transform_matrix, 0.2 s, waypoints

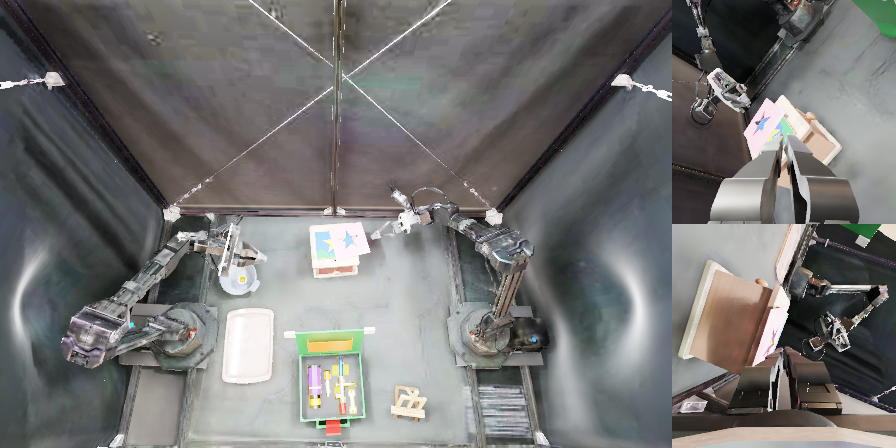R 285 -129 150, -27 94 -20, -37 9 93, 0. L 172 203 244, -4 -94 -34, -64 28 -72, 0. Camera -204 20 1248, 43 -2 -90, 0 -100 2
right matrix: -0.889 -0.367 -0.273 0.285 -0.325 0.087 0.942 -0.129 -0.322 0.926 -0.197 0.150; gripper: 0.000
left matrix: -0.769 -0.638 -0.043 0.172 -0.184 0.285 -0.941 0.203 0.612 -0.715 -0.336 0.244; gripper: 0.000

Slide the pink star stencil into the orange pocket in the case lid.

right matrix: -0.958 -0.247 -0.144 0.285 -0.161 0.049 0.986 -0.133 -0.236 0.968 -0.087 0.148
left matrix: -0.769 -0.638 -0.043 0.172 -0.184 0.285 -0.941 0.203 0.612 -0.716 -0.336 0.244
